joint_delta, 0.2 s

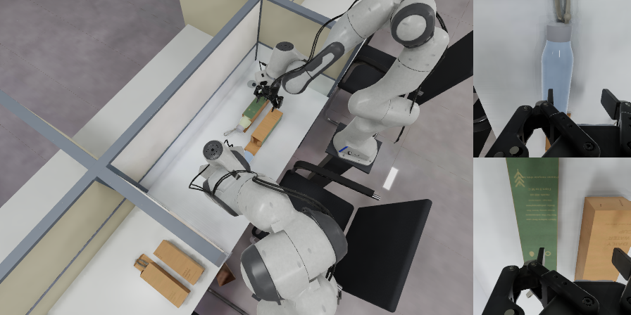R joints -75 18 77 -147 -10 153 -77, 453 -305 104, 2 22 -97, -100 8 0, 87. L joints -30 11 -4 -134 -22 149 78, 441 67 112, -1 -22 -98, 100 -7 0, 66. Camera 223 363 1166, 19 -31 -93, -86 -52 0

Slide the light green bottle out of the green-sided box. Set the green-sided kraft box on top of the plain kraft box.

R566528414558469468489501 L477564498574524493454499
